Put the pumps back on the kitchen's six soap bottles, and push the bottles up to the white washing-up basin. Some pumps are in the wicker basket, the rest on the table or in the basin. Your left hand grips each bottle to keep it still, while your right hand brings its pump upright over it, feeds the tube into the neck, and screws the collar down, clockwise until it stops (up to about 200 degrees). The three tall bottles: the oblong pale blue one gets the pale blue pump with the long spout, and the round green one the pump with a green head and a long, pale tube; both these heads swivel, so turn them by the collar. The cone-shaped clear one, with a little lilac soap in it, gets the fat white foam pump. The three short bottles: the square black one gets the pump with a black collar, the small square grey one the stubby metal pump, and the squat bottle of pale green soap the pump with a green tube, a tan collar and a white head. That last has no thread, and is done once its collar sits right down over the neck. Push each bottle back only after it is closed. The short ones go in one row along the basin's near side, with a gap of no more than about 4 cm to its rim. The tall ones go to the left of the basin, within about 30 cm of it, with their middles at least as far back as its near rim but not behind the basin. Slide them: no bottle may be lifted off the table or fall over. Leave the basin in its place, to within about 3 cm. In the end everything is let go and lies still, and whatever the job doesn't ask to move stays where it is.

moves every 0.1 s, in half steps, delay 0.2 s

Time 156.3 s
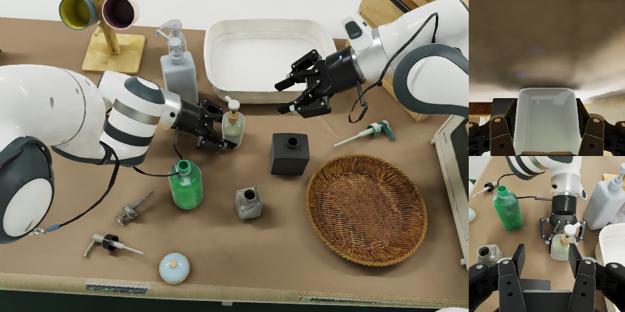C558 R530655379423564501497495600055e655613285 L512708393585552503497499600063e427600304

L493496526499474502490
L492496523499476502490
L493496522499478502490
L492496523500476500490
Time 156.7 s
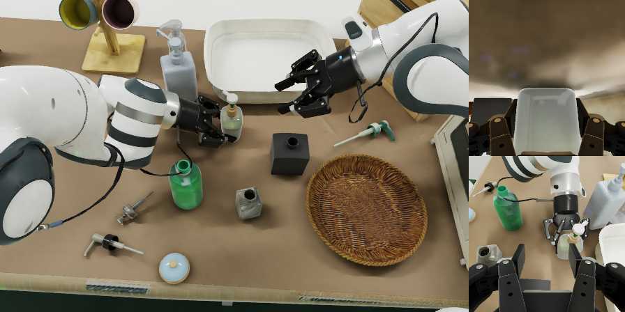C558 R530655379423564501497495600055e655613285 L511708397585552511488499599063e428600304

L493496522500478500490
L493498522500478500490
L493500522500478500490
L494500517500482500490
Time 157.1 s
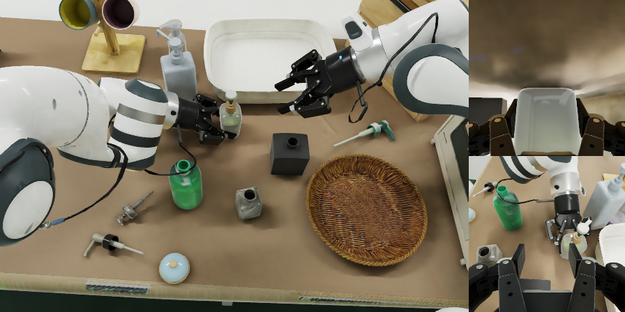C558 R530655379423564501497495600055e655613285 L510708400584552516481500598063e428600304

L496500514502486501490
L496500510502488501490
L496500510502488501490
L496500510502488501490
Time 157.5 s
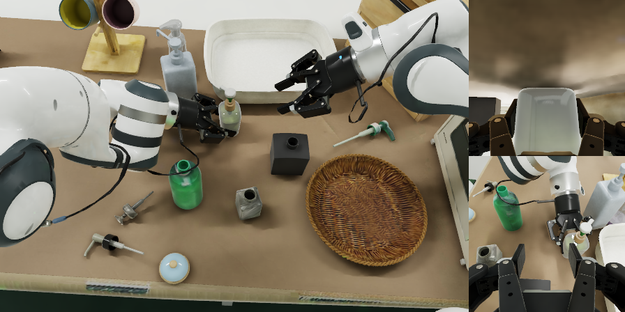C558 R530655379423564501497495600055e655613285 L510708401583552519478500598063e428600304

L497500508502490501490
L498500503502492501490
hold
hold
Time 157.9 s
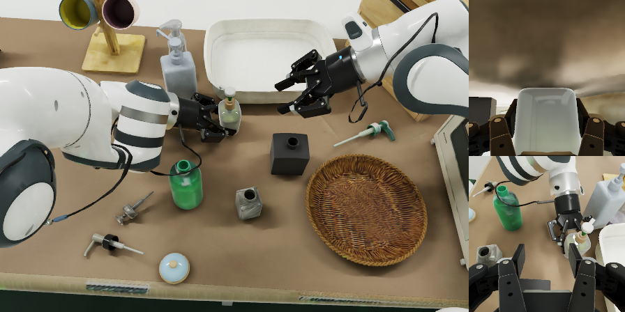C558 R530655379423564501497495600055e655613285 L510708402583552522474500597063e428599304

L498500496
L496500495
L496500495
L496500495
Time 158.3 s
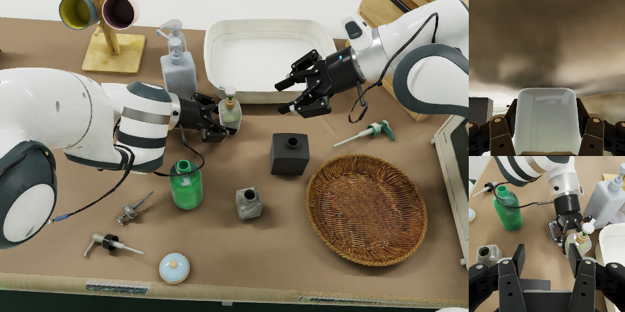C558 R530655379423564501497495600055e655613285 L510708403582552524473499596063e429599303

L498500496
L498500496
hold
hold
hold
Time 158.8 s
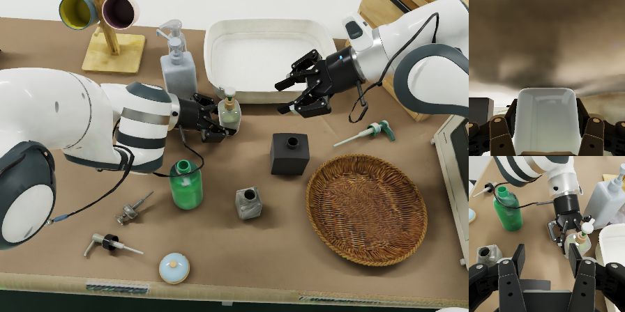C558 R530655379423563501497495600055e655613285 L510708402582552524473499596063e428599303

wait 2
R503496502e499498497
R515486507499508497500e500490488
R534468517498516496500e499478471
R558444525495526492500e498464451
R581422530492538490500e493446429
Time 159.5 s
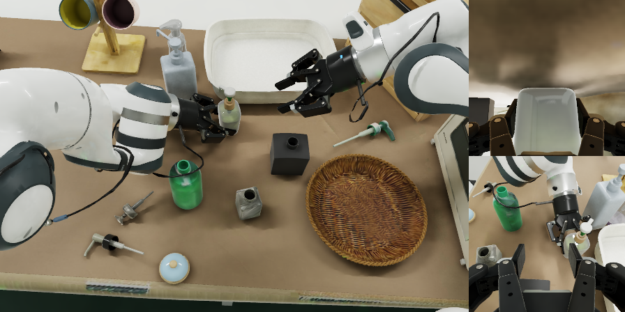C558 R531654380422563502498494600055e656613283 L510708402582552524473499596063e428599303

R599408530489548484500e484426409
R612402526485558479500e467410394
R615402521480566476500e448396384
R612406517477572473500e427388380
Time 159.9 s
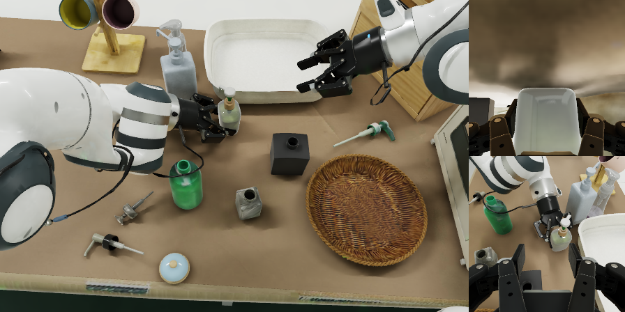C558 R544640386424563515517497599055e656609275 L510708402582552524473499596063e428599303

R608416512473578471500e404386382
R600430511470584472500e384386389
R591446510467590474500e363390402
R580468512463594476500e345398419
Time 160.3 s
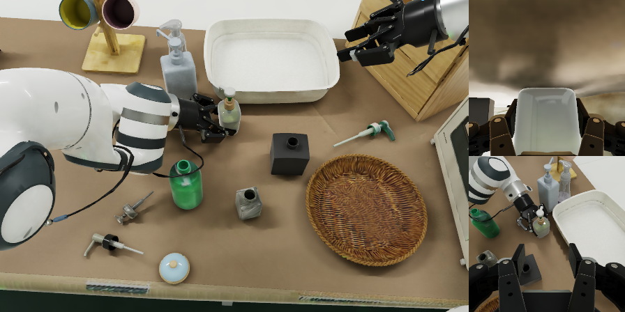C558 R561622387436569533549504587055e650598259 L510708402582552524473499596063e428599303

R569494518460598477500e332408441
R561522524456600479500e324418467
R554552534454602483500e321432496
R552580542452604486500e324446524
